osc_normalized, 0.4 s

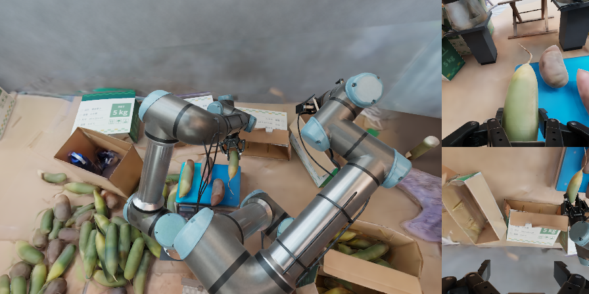R 377 -267 629, 50 1 -86, -2 100 0, 88. L 413 -9 200, -71 -17 -69, -1 97 -23, 51. Camera -160 30 1272, 51 3 -86, 4 -100 -1

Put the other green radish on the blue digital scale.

[0.000, 0.000, 0.000, 0.000, 0.000, 0.000, -1.00, 0.000, 0.000, -0.151, 0.000, 0.000, 0.000, 0.77]
